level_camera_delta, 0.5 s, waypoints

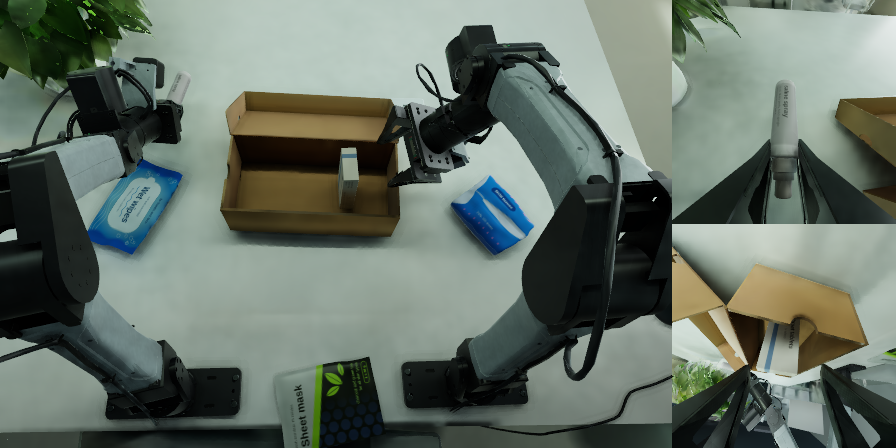R 117 561 342, -55 83 1, 20 15 -97, 73. L -274 620 474, 15 60 79, 99 -9 -11, 27. Camera 699, 5 92 38, 100 -5 0

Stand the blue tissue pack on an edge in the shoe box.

R602521463548449476501 L602413463458453462494
